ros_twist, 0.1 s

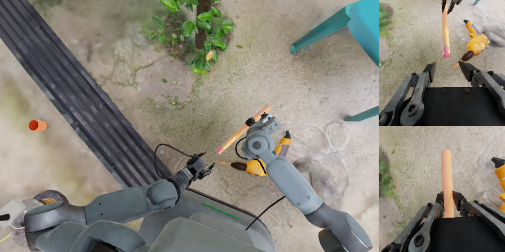R 445 -23 131, 37 5 -93, -46 -86 -23, 22. L 217 110 178, 54 -35 -76, -47 -88 8, 57. Camera 281 95 1189, 4 14 -99, 34 -93 -12

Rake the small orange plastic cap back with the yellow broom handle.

right_twist: {linear: {x: -0.027, y: 0.022, z: 0.003}, angular: {x: 0.00, y: 0.00, z: 0.00}}
right_gripper: {position: 0.000}
left_twist: {linear: {x: 0.000, y: 0.000, z: 0.000}, angular: {x: 0.00, y: 0.00, z: 0.00}}
left_gripper: {position: 0.056}
